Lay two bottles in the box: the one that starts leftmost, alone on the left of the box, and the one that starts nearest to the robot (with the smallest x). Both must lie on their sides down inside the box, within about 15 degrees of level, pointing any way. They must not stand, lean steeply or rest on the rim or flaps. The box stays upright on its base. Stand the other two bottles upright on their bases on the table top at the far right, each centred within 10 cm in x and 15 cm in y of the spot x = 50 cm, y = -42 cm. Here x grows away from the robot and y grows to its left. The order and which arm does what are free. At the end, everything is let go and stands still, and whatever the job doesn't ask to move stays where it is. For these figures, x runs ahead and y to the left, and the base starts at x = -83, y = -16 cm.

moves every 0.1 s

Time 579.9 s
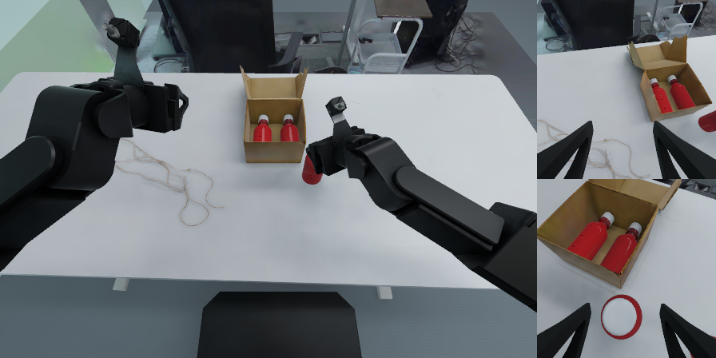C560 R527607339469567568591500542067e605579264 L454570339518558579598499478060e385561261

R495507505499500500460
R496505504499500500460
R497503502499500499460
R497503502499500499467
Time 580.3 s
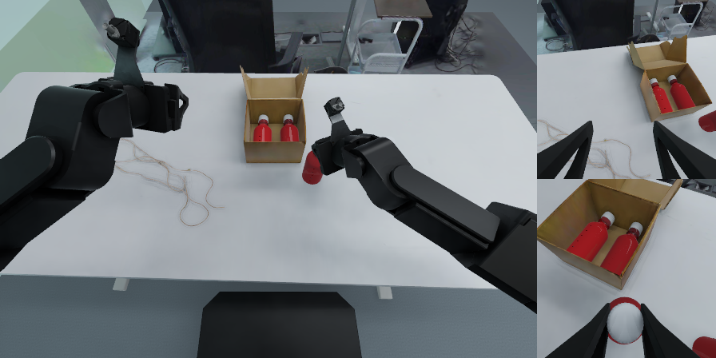C560 R527608340469567567591500542029e605579264 L454570339518558579598499478060e385561261

R497502503500500500471
R496502503500500500471
R498503501499500499471
R499494500
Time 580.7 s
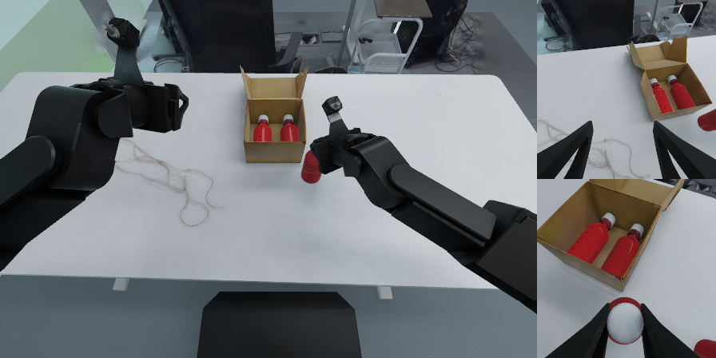C560 R526608341469567567591500542029e604579265 L454570339518558579598499478060e385561261

R500484500
R499476500
R497469500502499501490
R497475500503499502490
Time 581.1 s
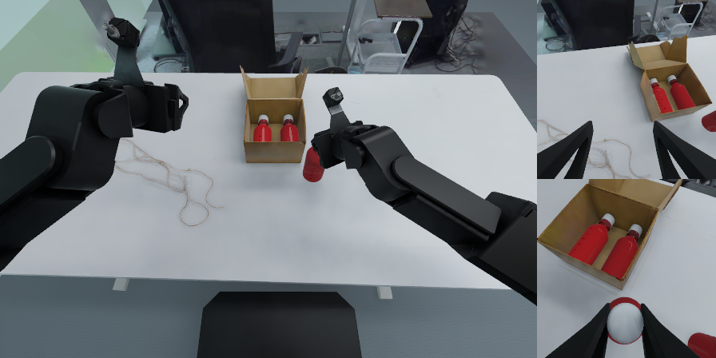C560 R526603340470569565591500542029e604577268 L454570339518558579598499478060e385561261

R497484501503499502490
R500493499
R501493500
R501493500
R501493500
R501494500
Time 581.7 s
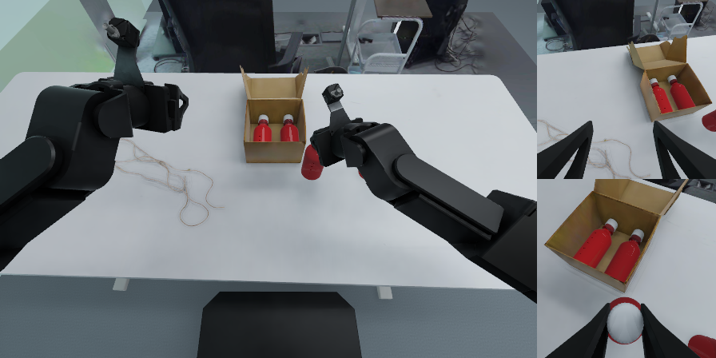C560 R525602340469569566590500543029e604577268 L454570339518558579598499478060e385561261

R501496500
R502497501
R501498501
hold
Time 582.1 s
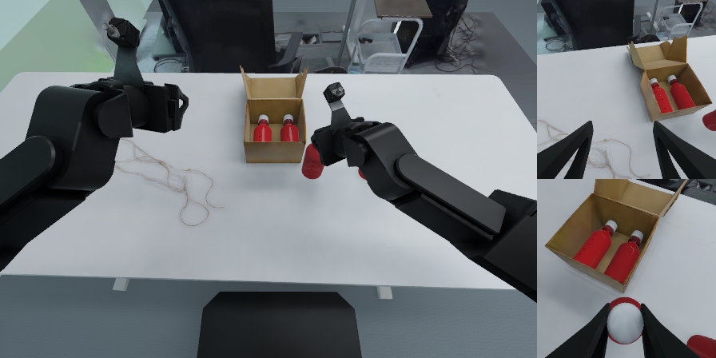C560 R526601340469568566591500542029e605577268 L454570339518558579598499478060e385561261

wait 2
R506499504
R511499509500502500490
R526500520500505499490
R533499529500506500490
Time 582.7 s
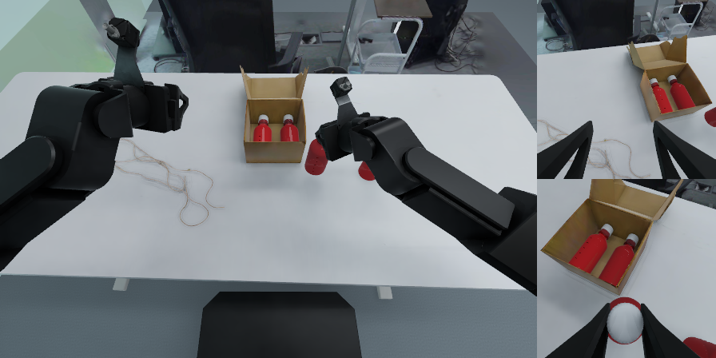C560 R530599344468567567591502541029e607575268 L454570339518558579598499478060e385561261

R548502538500510498490
R552503541500511498490
R552504541499510499490
R553504542499510498490
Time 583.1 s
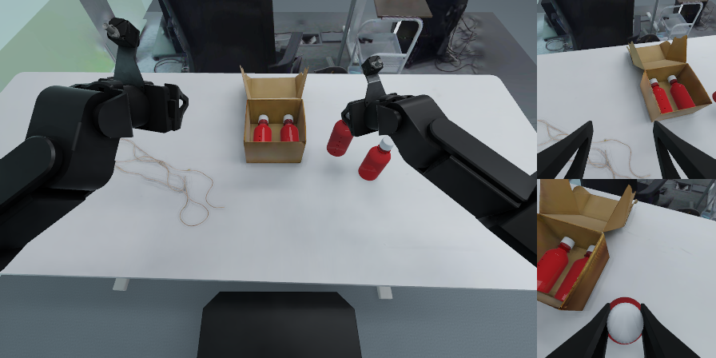C560 R545599356475567570595501532029e611571268 L454570339518558579598499478060e385561261

R550505546499511498490
R546506548498511499490e493494515
R540508551498511499490e486495521
R533509553499512500490
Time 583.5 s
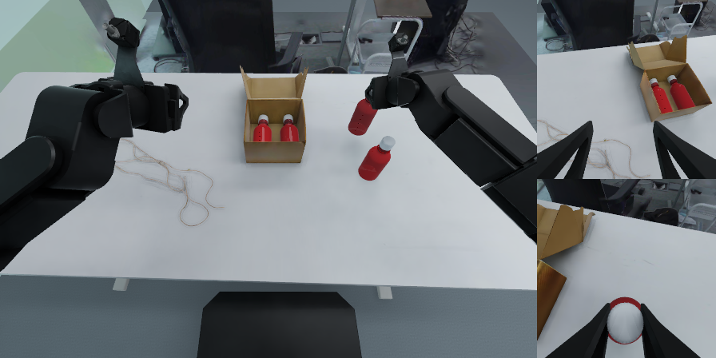C560 R564599377486566573598499519029e609566275 L454570339518558579598499478060e385561261

R529510554498511500490
R530511554498511500490
R531514548498510500490
R529519541496509500490
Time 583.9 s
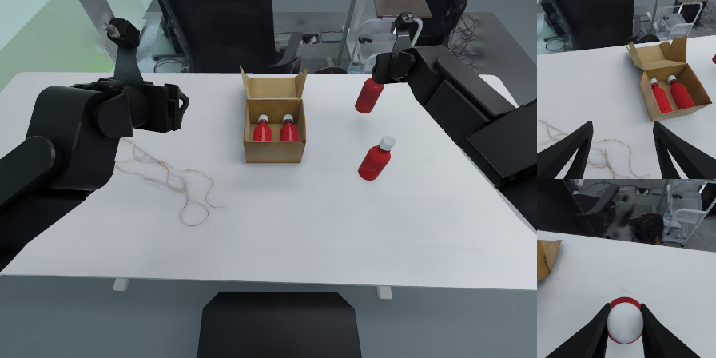C560 R573600398494565576600499508029e601561288 L454570339518558579598499478060e385561261

R524524527496507500490
R518525518496506500490
R510525507496503500490
R506521502497502500490
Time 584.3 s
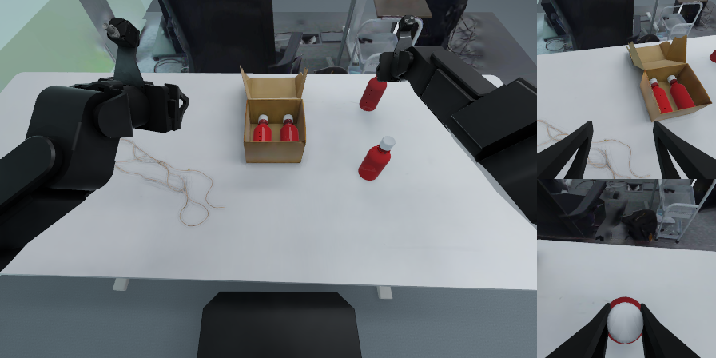C560 R580606405498566575600500503029e595557294 L454570339518558579598499478060e385561261

R502513500
R500509500
R497506500
R496504500
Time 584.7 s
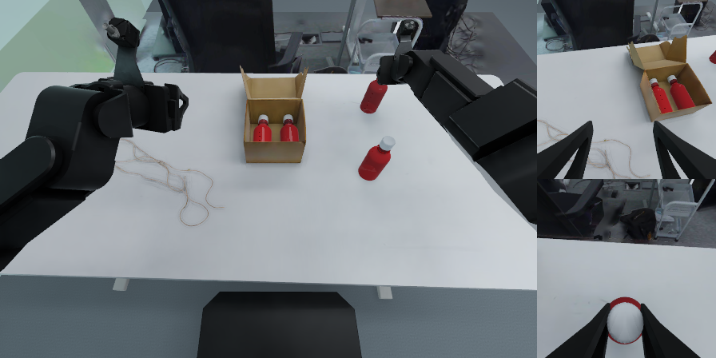C560 R581608405499566575600500502029e595557295 L454570339518558579598499478060e385561261

R497504500
R496504500
R497504500
R497504499
R498504499
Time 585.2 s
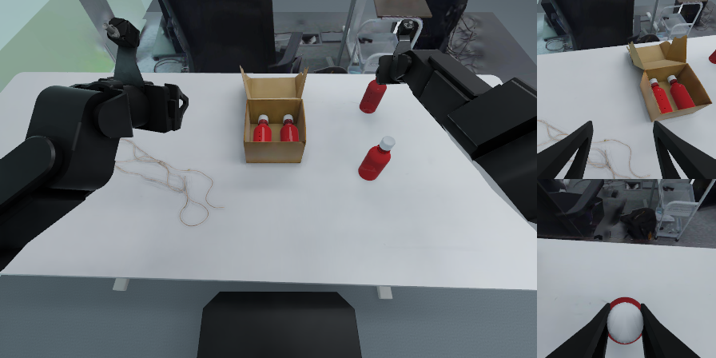C560 R580608405499567575600500502029e594557295 L454570339518558579598499478060e385561261

R499504498
R499503498
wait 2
R500500500500500500524
R500500500500500500524
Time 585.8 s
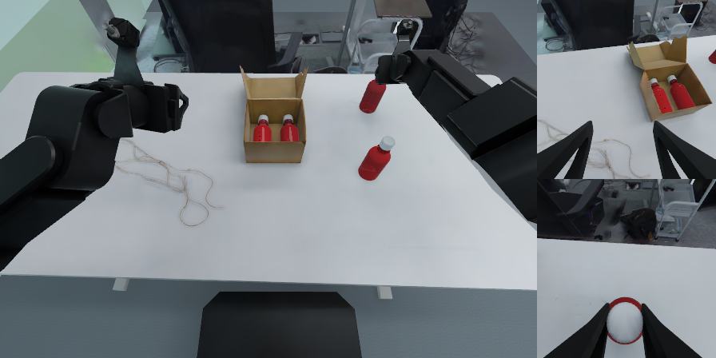C560 R580608405499567575600500502039e594557295 L454570339518558579598499478060e385561261

R500501499499500500521
hold
R501498500
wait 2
R501493497500500500506
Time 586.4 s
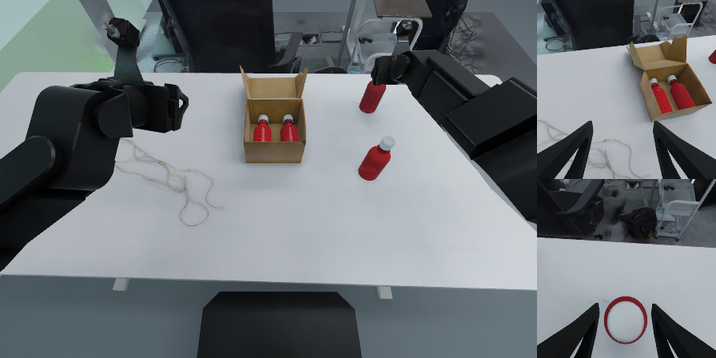C560 R580609405499567574600500502051e595557295 L454570339518558579598499478060e385561261

R501487493501500500506
R498477482502499500513
R499471473502499500511
R493469464503497501512
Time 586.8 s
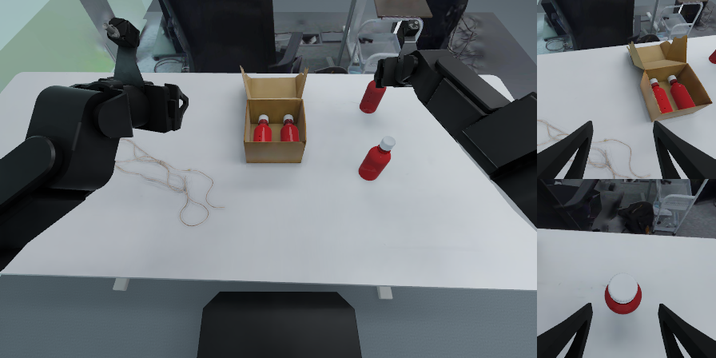C560 R581604396501569572600498500066e602561287 L454570339518558579598499478060e385561261

R488469458504497501507
R484477451504496501505
R483484447503496501500
R485487445503497501500
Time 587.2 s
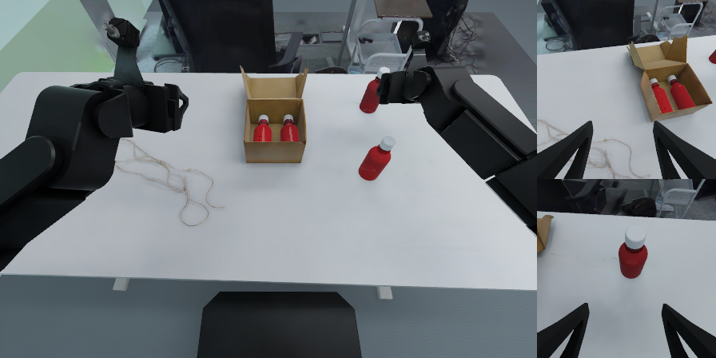C560 R577601375499570572600500501071e612566273 L454570339518558579598499478060e385561261

R486486446504497500500e517515459
R487486446504497500500e514514459
R486487445503497502500
R488487445503497500505
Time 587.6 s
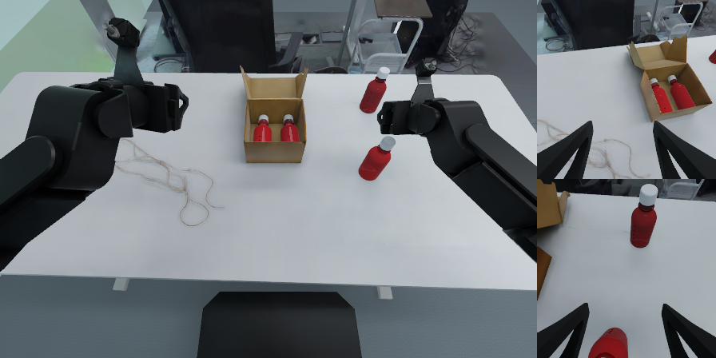C560 R572601353498569572600499503072e617571257 L454570339518558579598499478060e385561261

R489485445503498500505
R488487449502498501500
R489488455502497501500
R493489469503498500500
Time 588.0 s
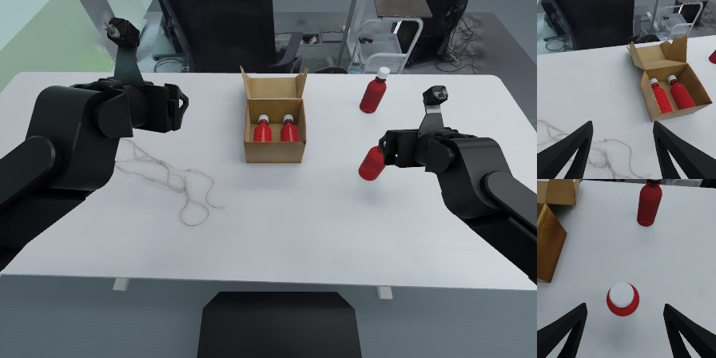C560 R568599334497569572600500505075e621572246 L454570339518558579598499478060e385561261

R496490478e502502483
R497491490e500502491
R499492497
R501491501
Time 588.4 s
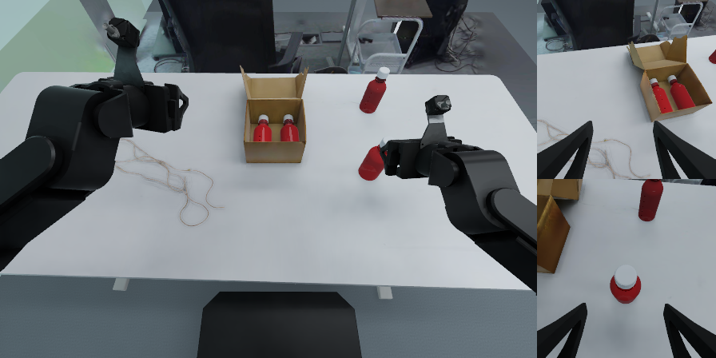C560 R568599330497569572600499505075e622573242 L454570339518558579598499478060e385561261

R501491501
R501491502
R500494501
R501496501
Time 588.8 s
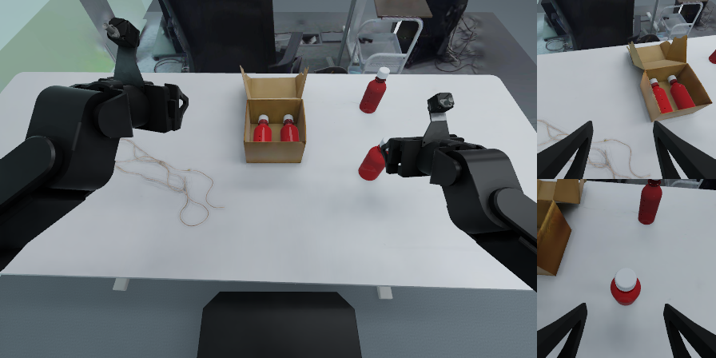C560 R568598330496568573600499505075e622573242 L454570339518558579598499478060e385561261

R500497501
hold
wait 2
R500504505
R500509511
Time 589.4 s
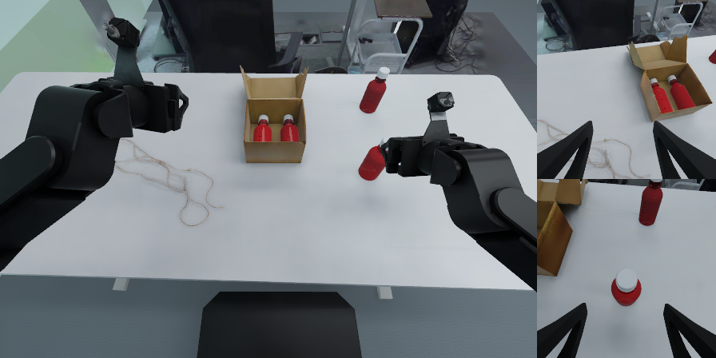C560 R567597331496567574600499506075e621573242 L454570339518558579598499478060e385561261

R500518520499501501496
R501527527
R502528526497502500493
R503527522497502499496
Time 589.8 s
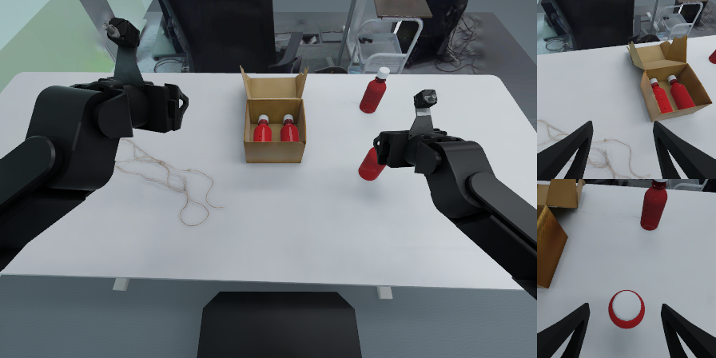C560 R567604340496566575600500506069e618576246 L454570339518558579598499478060e385561261

R502518514
R500515506497501500500
R498513504
R498510504498500500460
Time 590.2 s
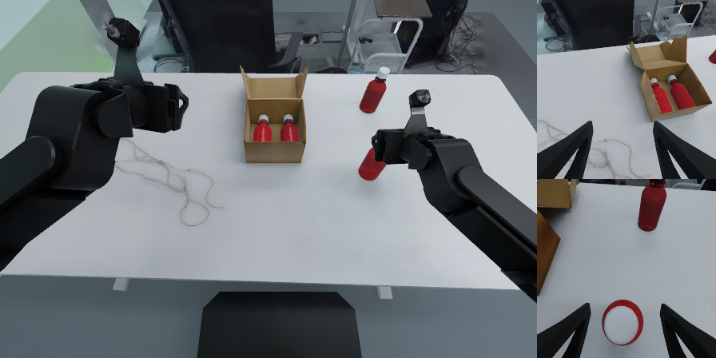C560 R568607343497566575600500504061e616577248 L454570339518558579598499478060e385561261

R499508502498500500460
R498507500498500500460
R499507500498500500467
R499507500498499500471
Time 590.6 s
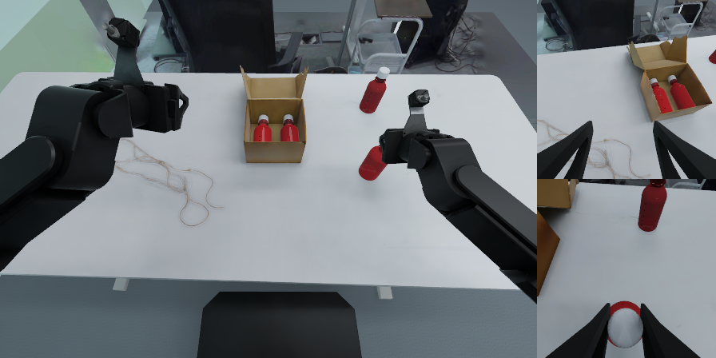C560 R568607343497567575600500505029e616577248 L454570339518558579598499478060e385561261

R499507500498500500471
R500507499498500500471
R499497499
R500488499
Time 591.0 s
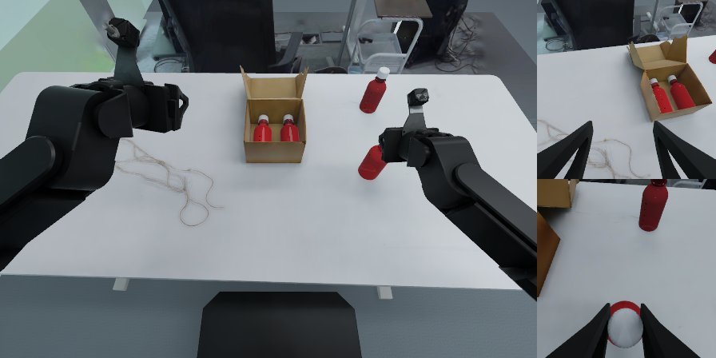C560 R568607344497568573600500504029e616577249 L454570339518558579598499478060e385561261

R499479499
R498472499
R498474501504498500490
R498481502504499500490
